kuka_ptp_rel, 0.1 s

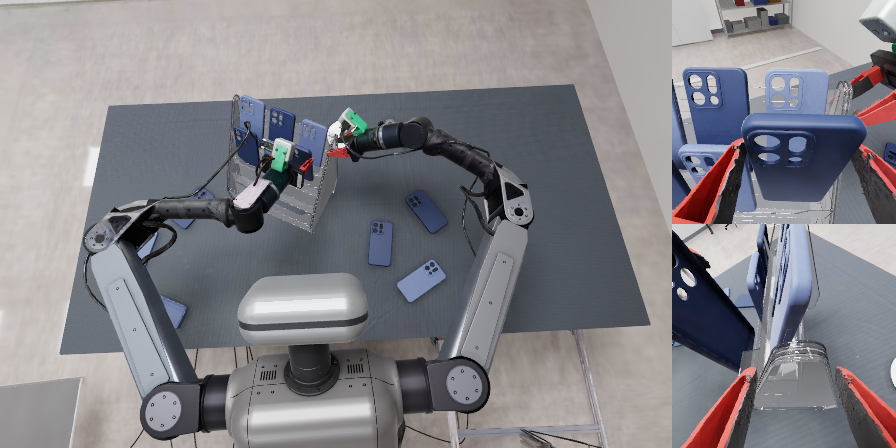R joints 42 146 -96 31 -40 -16, 585 -73 288, 24 80 -55, 83 -46 -31, 51. L joints -43 150 -56 64 68 -81, 539 24 337, 80 -45 -40, -49 -87 1, 71. Camera 79 -44 1141, 32 -2 -95, -8 -100 -1

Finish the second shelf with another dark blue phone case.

R: GRIP(37.5)
L: PTP_REL {A1 0.59, A2 0.15, A3 -0.30, A4 0.61, A5 -0.17, A6 0.24}
L: GRIP(57.7)
